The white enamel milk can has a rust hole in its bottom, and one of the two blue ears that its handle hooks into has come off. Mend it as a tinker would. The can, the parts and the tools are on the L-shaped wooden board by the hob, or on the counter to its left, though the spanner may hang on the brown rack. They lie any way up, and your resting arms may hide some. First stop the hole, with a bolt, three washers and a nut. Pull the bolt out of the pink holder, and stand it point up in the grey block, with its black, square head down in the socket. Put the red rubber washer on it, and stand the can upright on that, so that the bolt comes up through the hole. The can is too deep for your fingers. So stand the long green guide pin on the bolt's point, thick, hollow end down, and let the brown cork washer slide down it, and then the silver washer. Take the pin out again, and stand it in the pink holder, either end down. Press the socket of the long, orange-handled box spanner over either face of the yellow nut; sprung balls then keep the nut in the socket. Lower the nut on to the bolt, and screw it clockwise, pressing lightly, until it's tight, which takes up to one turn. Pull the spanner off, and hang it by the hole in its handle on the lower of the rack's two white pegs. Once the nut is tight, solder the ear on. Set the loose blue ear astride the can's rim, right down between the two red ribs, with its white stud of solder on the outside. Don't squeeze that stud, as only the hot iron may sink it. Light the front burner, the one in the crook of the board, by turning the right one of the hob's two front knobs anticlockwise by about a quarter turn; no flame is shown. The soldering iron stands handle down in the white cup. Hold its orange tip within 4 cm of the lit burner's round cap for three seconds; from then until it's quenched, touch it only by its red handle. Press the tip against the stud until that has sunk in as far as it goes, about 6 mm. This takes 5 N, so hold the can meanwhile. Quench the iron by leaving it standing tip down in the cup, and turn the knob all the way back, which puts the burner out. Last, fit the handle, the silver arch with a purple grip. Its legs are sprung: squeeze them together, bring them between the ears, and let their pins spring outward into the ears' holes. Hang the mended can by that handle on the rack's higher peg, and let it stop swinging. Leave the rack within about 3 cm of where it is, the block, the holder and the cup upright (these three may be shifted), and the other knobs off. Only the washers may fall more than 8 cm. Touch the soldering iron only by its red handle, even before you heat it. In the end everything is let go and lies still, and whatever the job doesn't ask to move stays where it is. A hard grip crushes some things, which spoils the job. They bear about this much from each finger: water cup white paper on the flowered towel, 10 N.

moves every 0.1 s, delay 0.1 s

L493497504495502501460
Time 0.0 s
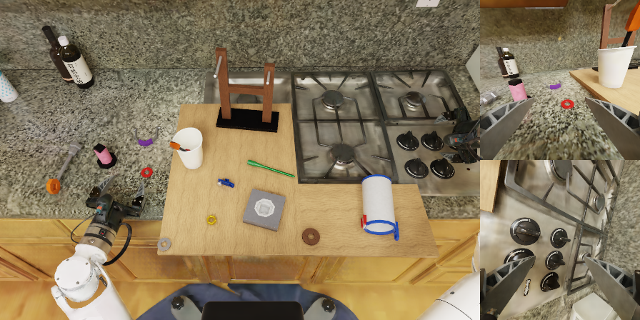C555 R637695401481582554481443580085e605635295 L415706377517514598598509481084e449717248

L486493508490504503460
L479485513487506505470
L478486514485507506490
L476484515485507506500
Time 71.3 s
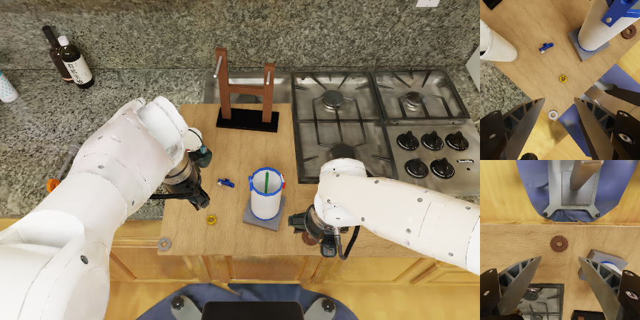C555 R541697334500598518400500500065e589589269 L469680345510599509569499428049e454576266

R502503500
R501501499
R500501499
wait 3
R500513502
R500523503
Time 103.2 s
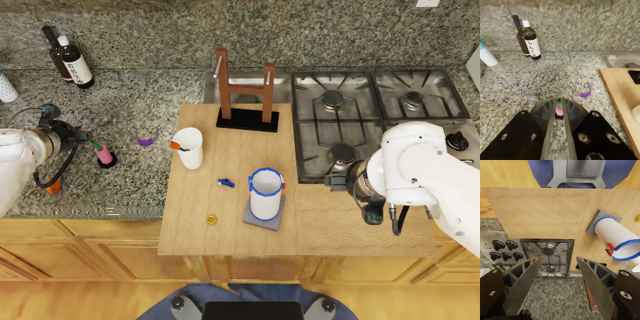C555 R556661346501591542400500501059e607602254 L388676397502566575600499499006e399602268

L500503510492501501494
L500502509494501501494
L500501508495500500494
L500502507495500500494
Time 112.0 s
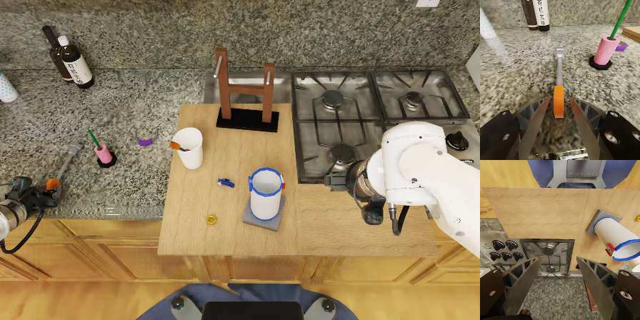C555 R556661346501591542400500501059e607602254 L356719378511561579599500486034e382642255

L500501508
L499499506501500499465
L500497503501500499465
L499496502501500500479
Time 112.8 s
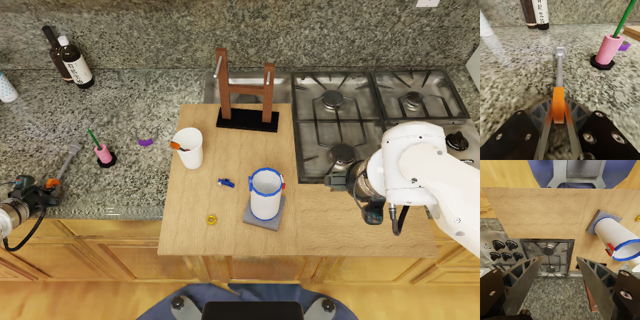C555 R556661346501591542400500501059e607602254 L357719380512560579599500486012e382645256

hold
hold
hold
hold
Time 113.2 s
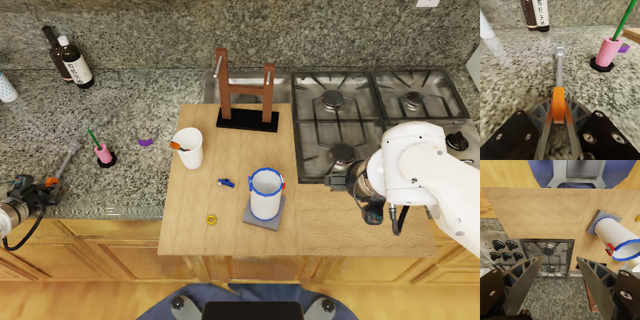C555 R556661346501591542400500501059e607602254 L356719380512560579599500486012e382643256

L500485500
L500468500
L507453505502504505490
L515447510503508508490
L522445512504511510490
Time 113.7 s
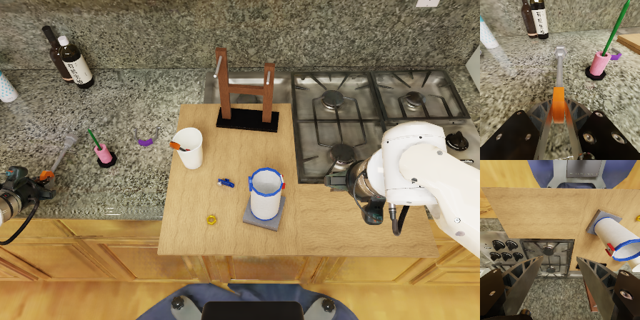C555 R556661346501591542400500501059e607602254 L359704381512560579598505481012e383635255

L523444513505512511490e507466500
L526445513505512512490e509464502
L528449511503512513490
L533451509503513513490
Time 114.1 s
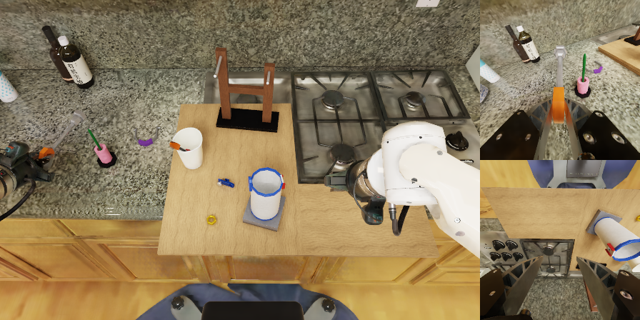C555 R556661346501591542400500501059e607602254 L369683386516558580591523466012e385623254

L534451509504513513490
L538454507503514513490
L540456506502514514490
L542461504502514515490
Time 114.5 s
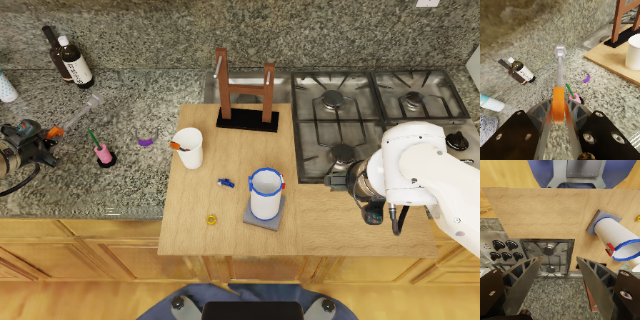C555 R556661346501591542400500501059e607602254 L384665388520559579577540450012e390613254

L542465502502514514490
L543470500501514514490
L543473499500514515490
L541479498500512514490
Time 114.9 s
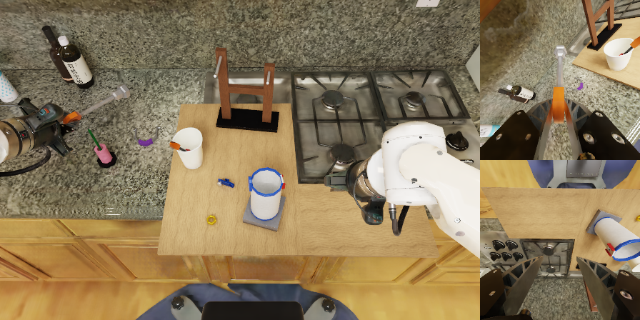C555 R556661346501591542400500501059e607602254 L400653388523562575556555438012e395604254

L537483497500511512490
L528488497500509509490
L528490497499509510490
L532491495499510512490
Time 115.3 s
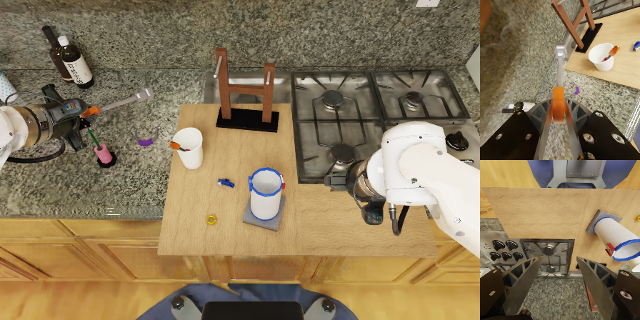C555 R556661346501591542400500501059e607602254 L413648387522566571538562431012e400598254

L528491496500508509490
L528494495499508510490
L532495493499510513490
L527495495499508509490e506495502
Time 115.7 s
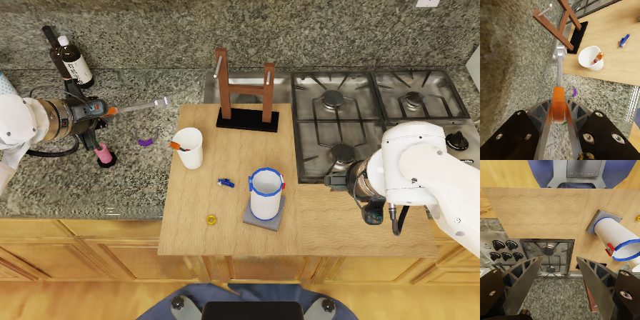C555 R556661346501591542400500501059e607602254 L425645384520570568518565427012e405593255

L525498494498508509490e505496502
L531499492498510512490
L525498494499508509490
L524501493499508510490
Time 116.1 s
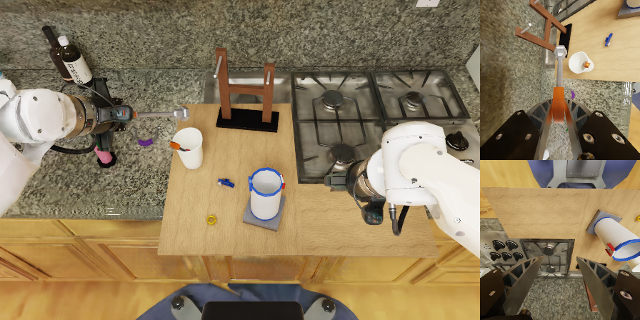C555 R556661346501591542400500501059e607602254 L435644382518575564501565424012e410589256

L528504490498510514490
L524502492499508509490
L521503492499507509490e508495502
L525506489498509513490
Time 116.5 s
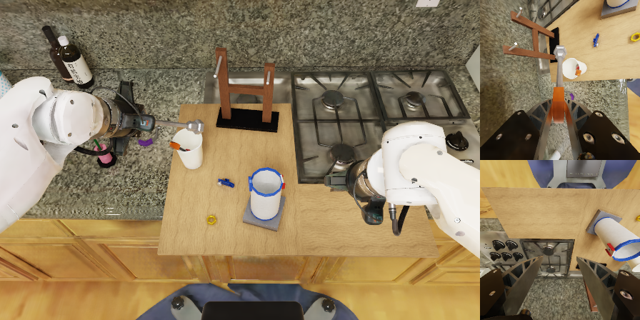C555 R556661346501591542400500501059e607602254 L443646378513578561483562423012e416585256

L532508486497512516490
L529510485497512516490
L527512485497512516490
L526513484496511516490
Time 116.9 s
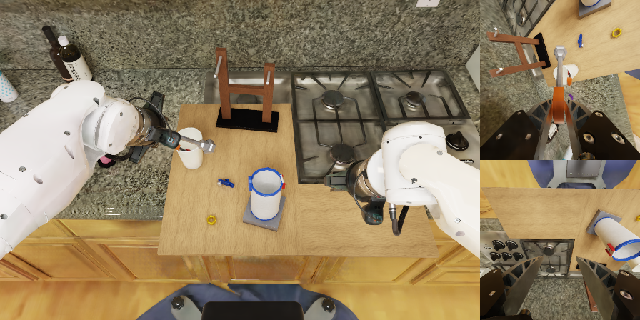C555 R556661346501591542400500501059e607602254 L455650372505583556458552426012e423582257

L524514484496511516490e517493505
L523514484497512516490e516494505
L521515483497511516490
L519516483497511516490
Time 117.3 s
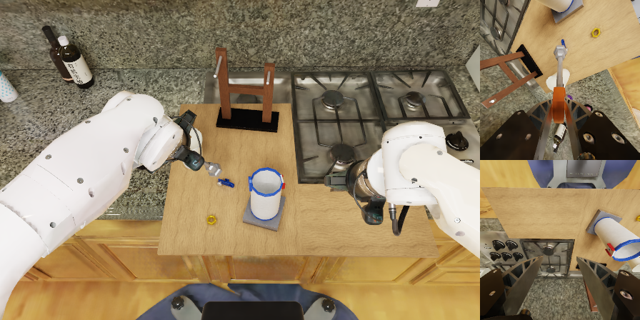C555 R556661346501591542400500501059e607602254 L464656366493585552436536432012e431578258

L517517483496511516490
L515517483496511516490
L509510490498507510490
L507508491498506508490e507499504
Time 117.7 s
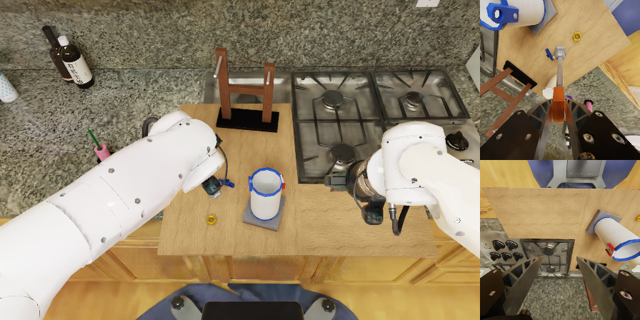C555 R556661346501591542400500501059e607602254 L469662360483585550422520441012e439576259

L507509491498506509490e508499504
L509510490498506509490
L505507493499504507490
L504505495499503505490
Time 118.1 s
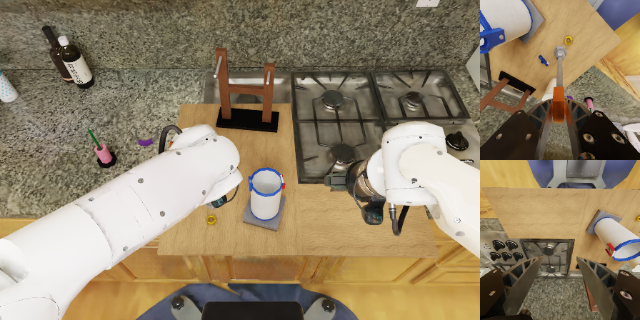C555 R556661346501591542400500501059e607602254 L471665356478584549416509446012e443576260

L503505495499503505490
L504505495499504505490
L504505495499504505490
L504504496499503505490
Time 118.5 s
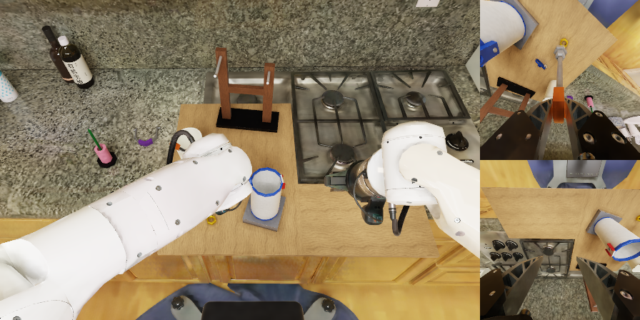C555 R556661346501591542400500501059e607602254 L473667354474583549413503450012e446576260

L503504495499503504490
L502502497
hold
hold
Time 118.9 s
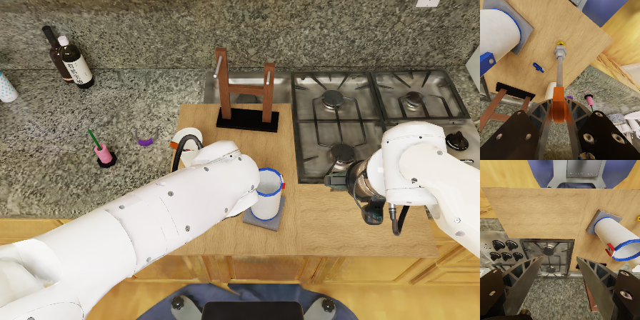C555 R556661346501591542400500501059e607602254 L473669353473583549412499452012e448575260

hold
L500503499501494500490
L500507497501488500490
L500511495500485501490
L500512495501483501490
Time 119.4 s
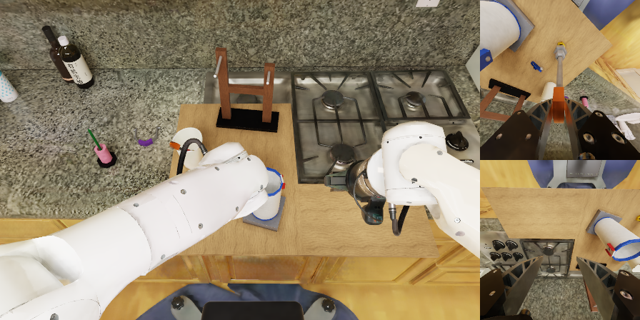C555 R556661346501591542400500501059e607602254 L473671352465582546420500440012e453576262

L501510496501487500490
L501507498500491500490e508503511
L500506500500495500490e502502510
L501509500
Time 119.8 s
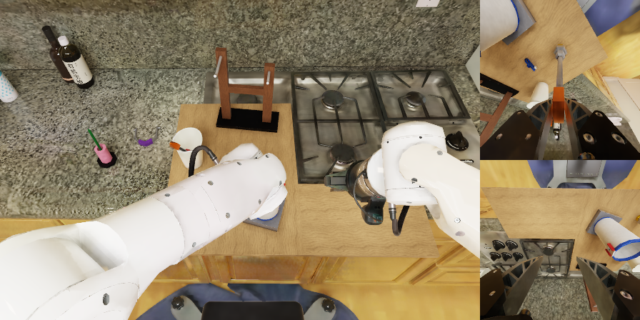C555 R556661346501591542400500501059e607602254 L473674351459581541430500429012e459576266

L500509499
L500510499
L500510499
L500510499
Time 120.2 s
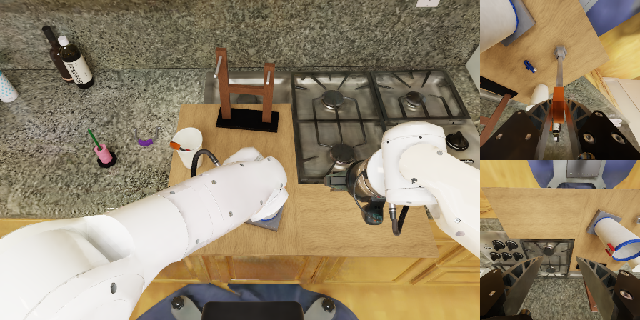C555 R556661346501591542400500501059e607602254 L473677351459581541430501429012e459577268

L500507499
L500505499
L499493501
L497481503
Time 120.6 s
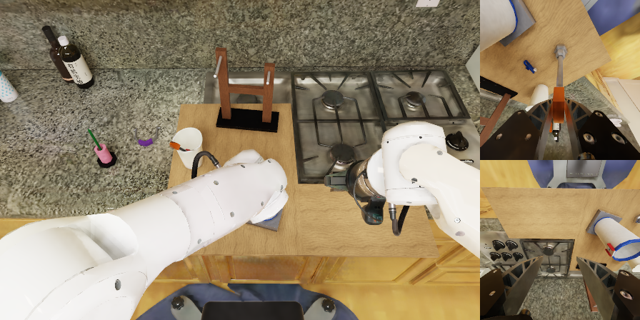C555 R556661346501591542400500501059e607602254 L473677351459582541429499429012e459577268

L496470507
L496467509e485498496
L497480506e488499500
L501494503
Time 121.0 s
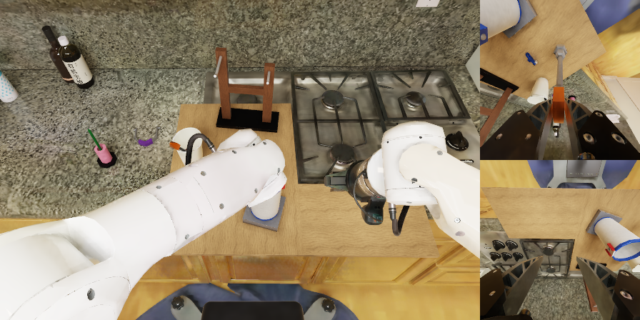C555 R556661346501591542400500501059e607602254 L471666353459581541430500429012e456576266

hold
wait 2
L506485507500502500490
L513469514500503500490
L518455522501503499490
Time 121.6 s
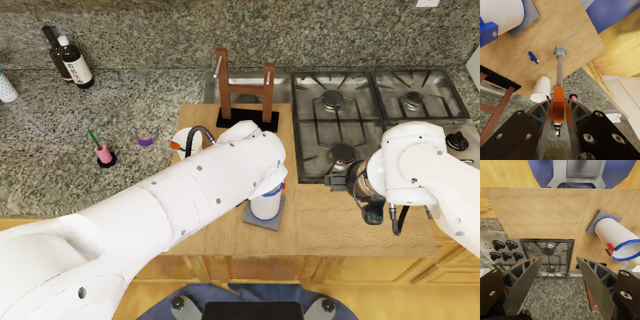C555 R556661346501591542400500501059e607602254 L474661356459582541428499431012e456577267

L520451524501504499490
L521448526501504499490
L522449526501504500490
L529453525501508500490
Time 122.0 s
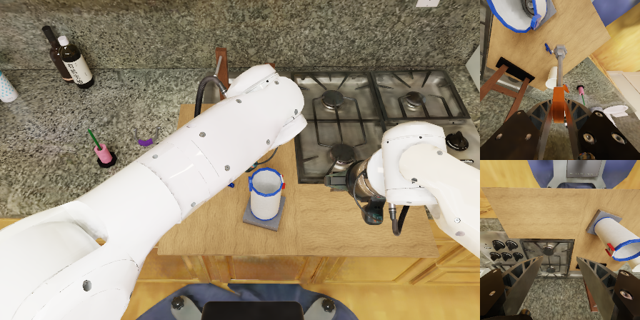C555 R556661346501591542400500501059e607602254 L482640365462582543424499435012e460578271

L536458523501511499490
L539475516501512499490
L538490510501513499490e518504503
L537497507500513500490e516503500
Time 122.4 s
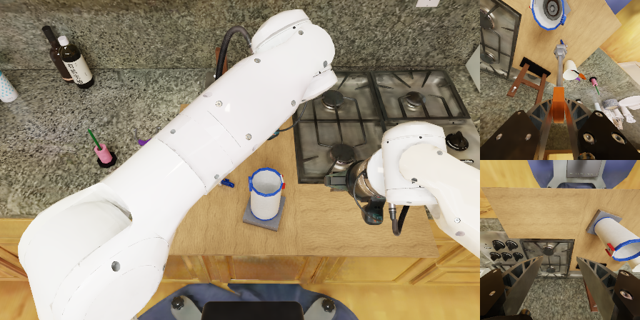C555 R556661346501591542400500501059e607602254 L497630372471582550413500450012e465580276

L531498497501513500490
L529504488501514500490
L524505484500512500490
L512503491500506500490
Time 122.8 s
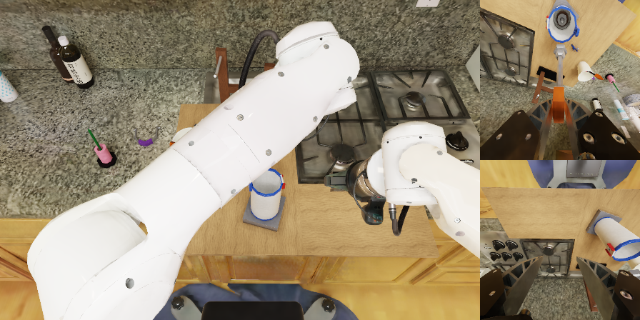C555 R556661346501591542400500501059e607602254 L509630369481581555406500467012e467579273

L504503490500504500490
L502504486500503500490e498495482
L503503485500503500490e499495481
L500502489501502501490
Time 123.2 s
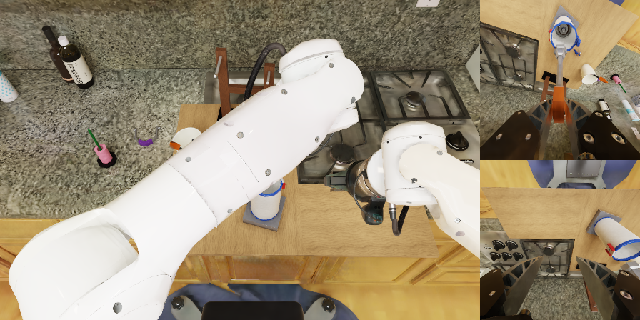C555 R556661346501591542400500501059e607602254 L511632364484582556404500472012e466578268

L499503491
L500502492500502500490
L501502493
L501502493
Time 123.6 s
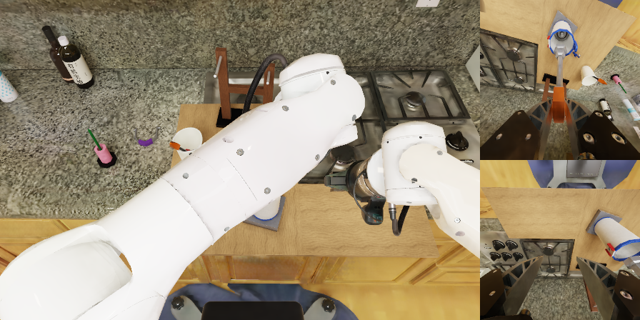C555 R556661346501591542400500501059e607602254 L511633361485581556403500474012e465577264

L501502493501502500490
L501501494
L500500497e503499492
Le504500495
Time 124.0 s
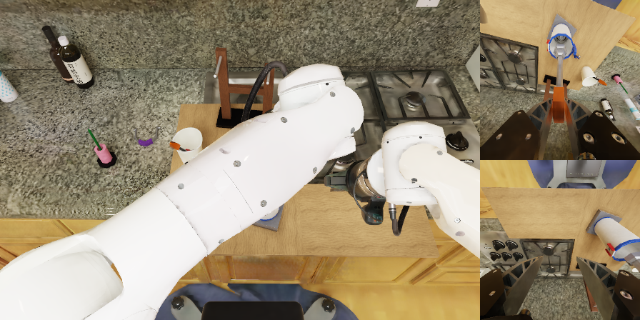C555 R556661346501591542400500501059e607602254 L512633358487581557403500476012e464576262

L498499501
L498499501
L498500500
L498500500
hold
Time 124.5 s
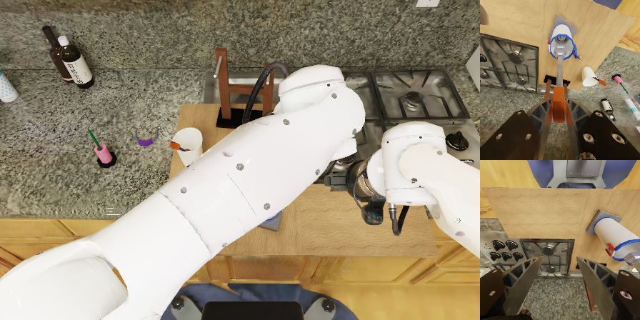C555 R556661346501591542400500501059e607602254 L512633358486581557403500476012e465576261

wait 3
L498512501
L497525503
L497535501
L498537499
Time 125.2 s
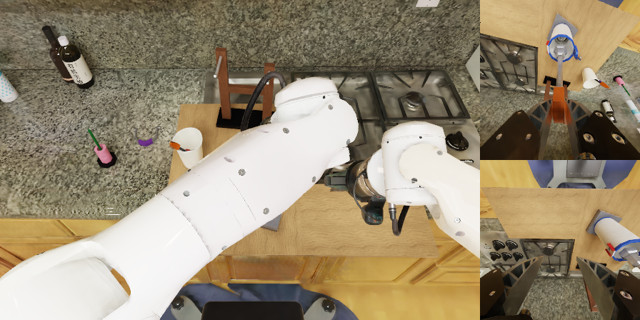C555 R556661346501591542400500501059e607602254 L511641359487581558403501476012e464576262

L499528498e498501508
L499528499e497501511
L502530499
L501527497
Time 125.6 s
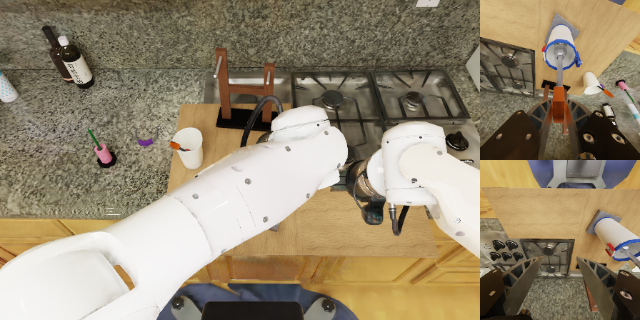C555 R556661346501591542400500501059e607602254 L511653359486581557403501476012e464577263

L501519498
L501517499
L501518499
L500516499e499502509
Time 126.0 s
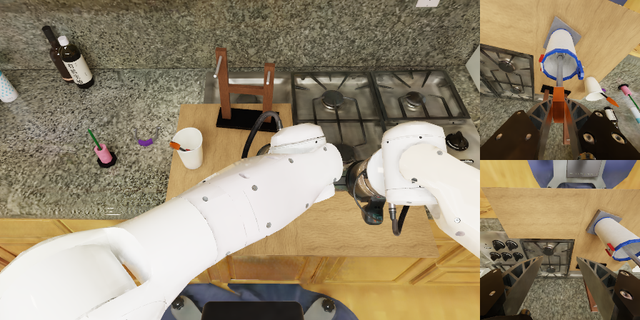C555 R556661346501591542400500501059e607602254 L511660359486581557403501476012e465577265

L500510499e498501508
L501508498
L502508499
L502509499
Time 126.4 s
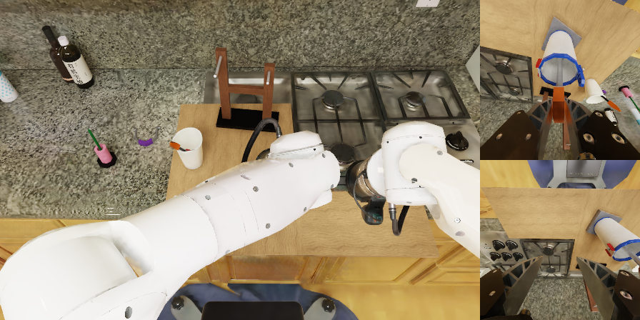C555 R556661346501591542400500501059e607602254 L511663359486581557403500476012e465577267

L501509499
L501508500
L501509499
L501508498
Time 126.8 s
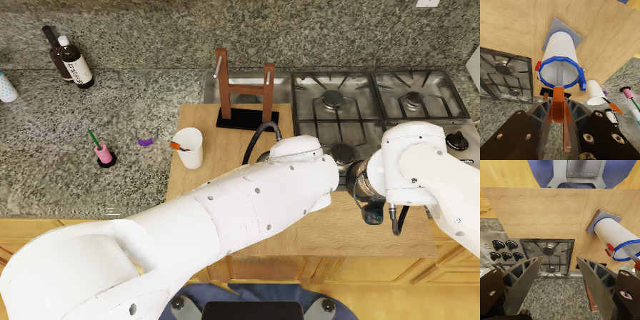C555 R556661346501591542400500501059e607602254 L511665359486581558403501476012e465577267

L500505498
L500503499
L500503499
L500503499
L500503499
L500503499
L500503499
L500503499
L500503499
L500503499
L500503499
L500503499
L501503499499506500490
L502504499499512500490
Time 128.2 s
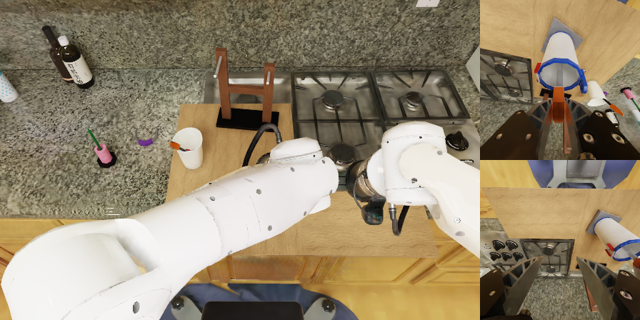C555 R556661346501591542400500501059e607602254 L511666359488581558402500479012e464577267

L501505498499516500490
L501505497499517500490
L501505497498518500490
L501505496498518500490e469501508
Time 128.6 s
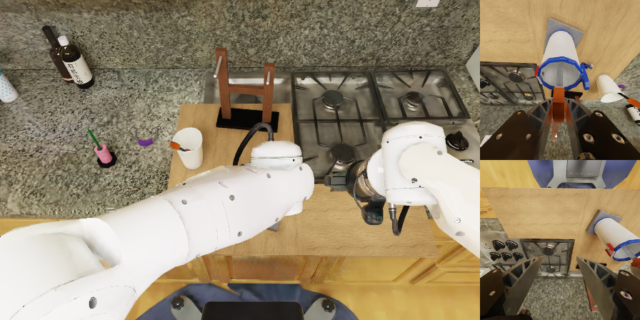C555 R556661346501591542400500501059e607602254 L512666360503580560400500504012e455577267

L500505496499518500490e467503510
L501505496499518500490
L501505496498518500490
L501505496498518500490
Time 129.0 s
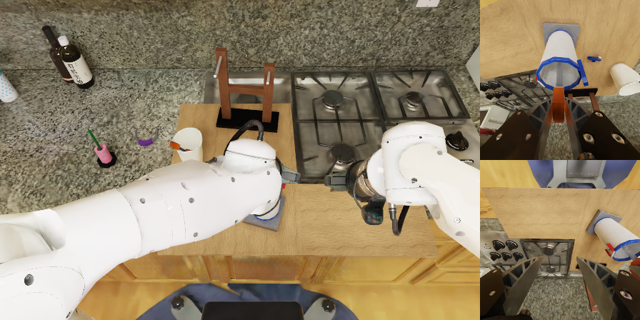C555 R556661346501591542400500501059e607602254 L513666360519580557405500531012e443578270

L500505496498517500490
L500505496498517501490
L499505496499518501490e469515517
L499505497499517500490e467518519
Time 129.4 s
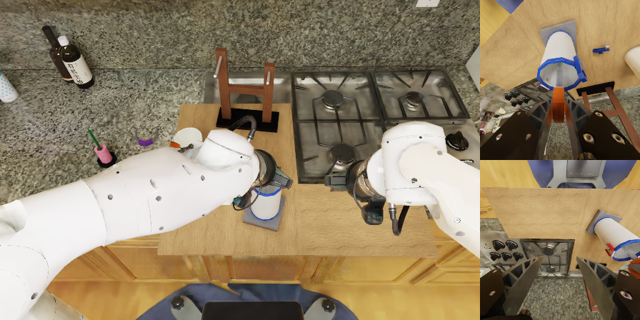C555 R556661346501591542400500501059e607602254 L514666359532580550416500555012e432582275

L499505496498517500490
L499505497498518501490
L499505497498518501490
L498505497499517501490
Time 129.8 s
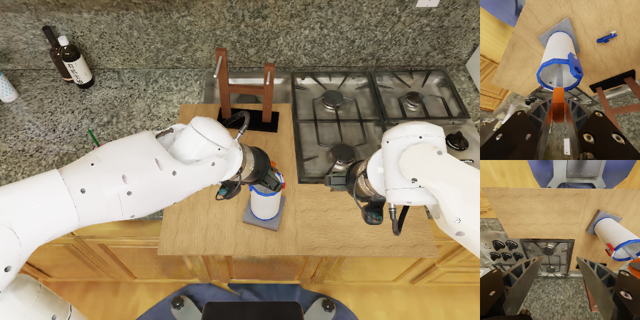C555 R556661346501591542400500501059e607602254 L515666358545580539434500575012e422589281

L498505497499517501490
L498505497498517501490
L497505498498517501490
L497505499499517501490
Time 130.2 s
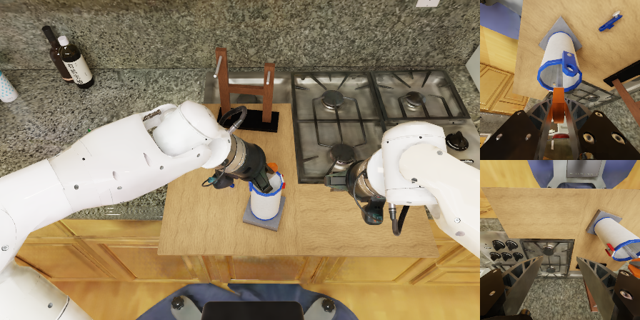C555 R556661346501591542400500501059e607602254 L516666357553580526456500590012e417595287

L497505499499517501490
L497505499499517501490
L497505499499517501490
L497505500499517501490
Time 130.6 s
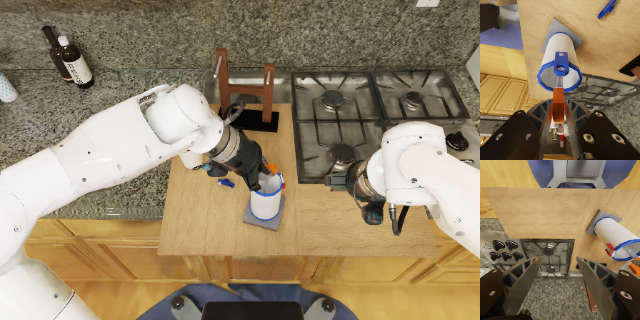C555 R556661346501591542400500501059e607602254 L516666355558580511482500598012e418599293

L497505500499517501490
L497505500499516501490
L497505500500516501490
L497505500500517502490
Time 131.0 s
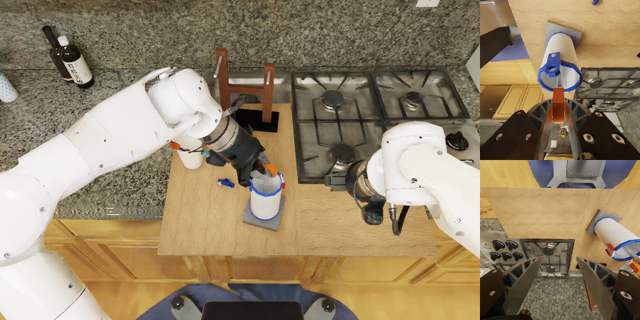C555 R556661346501591542400500501059e607602254 L516666354560580495508500600012e423601298

L496505501499516502490
L496505501499515502490
L497505502500508501490
L498505502
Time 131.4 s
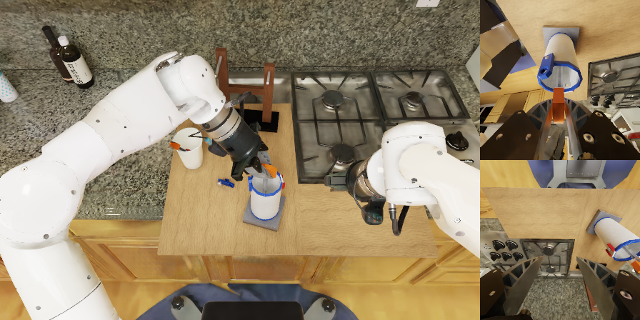C555 R556661346501591542400500501059e607602254 L516666354557580483528500596012e428602303

L497505502
L497505502
L497505502
L497505502
L497505502
L497505502
L497505502
L497505502
L497505502
L497505502
L497505502
R495504501501495502526 L497505502500500502540
R490508502502490504526 L497505502500500502540
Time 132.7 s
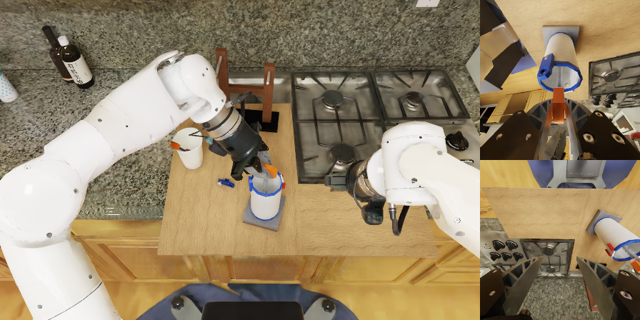C555 R556661346499590543400500498070e609605254 L515667354556581483528500596019e428602303

R485512501503486507515 L499501502500494500540
R482513501504484508500 L500496502501488499533
R481514501505483509500 L499495499501484499519
R481514501505483509500 L499495498501483499508
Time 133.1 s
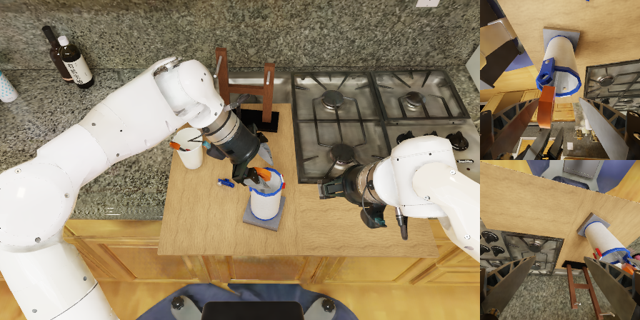C555 R550666347482587547403494475084e615617255 L515668355558581492513500599071e424601300

R481514501505484509500 L498495497501483499500
R482515501506485509500 L499495497501483499500
R482515500507485508500 L499495497502483499500
R482508500509484508500e504518485 L499495497502482499500e481502484
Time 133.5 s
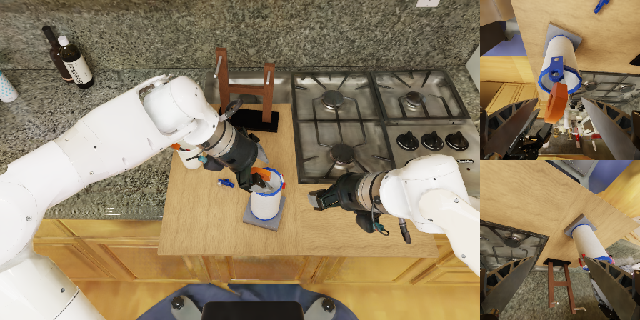C555 R542674347462580546413485453084e620632253 L514667355559580510486499599072e417600292

R483501503511484507500 L500494497501483498500e483502486
R481501505513484507500 L501493497501484498500
R480501504513485508500e498488485 L500494497501483499500
R486503502512486506500e497483488 L501494497502482499500
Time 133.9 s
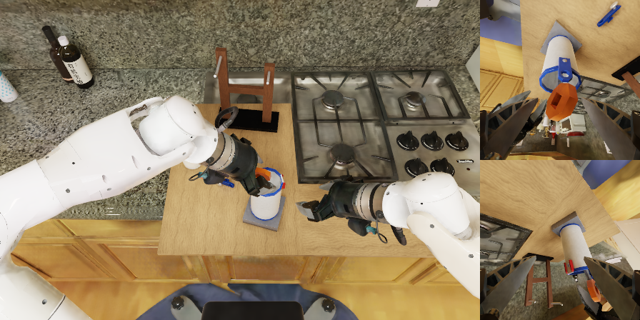C555 R533676349442567547428486432084e621636249 L513666355556579526460499592072e412599286

R490513501510488504500 L500495497502483499500
R488517501509488505500 L499495497501483499500
R486514500510488506500 L499496499501483499500
R487512500509490506500 L499497498501485500500
